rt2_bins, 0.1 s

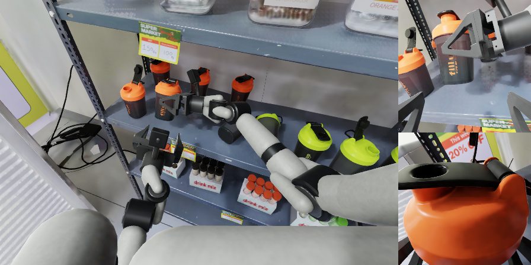R 617 162 119, 35 93 -11, 82 -36 -45, 78. L 475 165 104, 99 -11 4, -10 -96 -26, 89. Base. Camera 63 62 532, 70 -1 -72, 0 -100 1

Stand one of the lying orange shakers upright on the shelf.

0 128 128 126 121 114 124 76 128 128 128 128 128 128 0 128 128 128
